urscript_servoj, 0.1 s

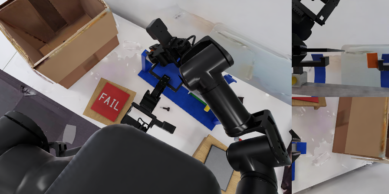R joints -51 -10 65 -90 -27 60 30, 453 156 274, 10 63 -77, 99 -16 0, 16. L joints 24 15 -44 -113 -94 41 4, 375 53 289, 100 -9 0, 0 1 -100, 5. Camera 159 20 966, 17 9 -98, 47 -88 0
servoj([-0.8818, -0.1749, 1.1286, -1.5707, -0.4738, 1.0397, 0.5246]) # right
rq_move(216) # right
servoj([0.4213, 0.2533, -0.7743, -1.9739, -1.6480, 0.7240, 0.0720]) # left
rq_move(243) # left

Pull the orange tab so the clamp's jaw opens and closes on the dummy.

servoj([-0.8822, -0.1730, 1.1286, -1.5697, -0.4738, 1.0424, 0.5225]) # right
rq_move(234) # right
rq_move(255) # left
